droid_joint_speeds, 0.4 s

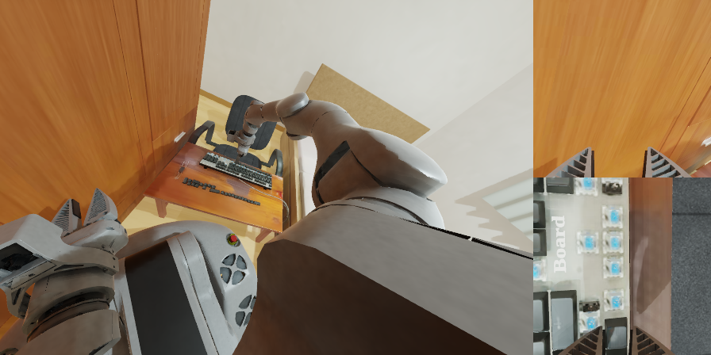R joints 38 -41 -140 -44 62 -28 42, 569 -515 42, 10 -9 -99, 72 -69 14, 18. L joints 122 -3 40 -155 15 14 18, 341 67 286, 93 -2 -36, 10 -95 30, 35. Base. Head -43 54. Camera 43 -22 687, 37 -64 -67, -56 -73 39

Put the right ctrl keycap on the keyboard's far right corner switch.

[0.17, -0.08, -0.03, -0.24, -0.01, -0.10, -0.04, 0.76, 0.00, 0.00, 0.00, 0.00, 0.00, 0.00, 0.00, 0.70, 0.000, 0.000, 0.000, 0.00, 0.00]
